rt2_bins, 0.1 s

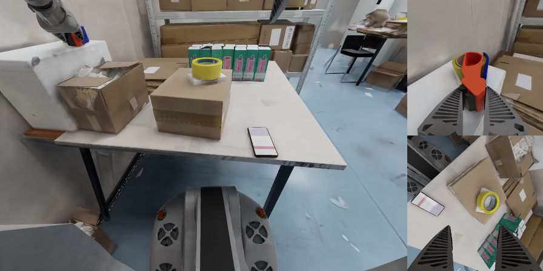R 274 -113 1161, 48 19 -86, 67 55 50, 101. L 550 552 1059, 78 35 -51, 39 -92 -4, 48. Base. Camera -233 27 1162, 78 0 -63, -1 -100 -2

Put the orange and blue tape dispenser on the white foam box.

0 128 128 128 128 128 128 39 128 129 128 128 128 128 244 128 128 128
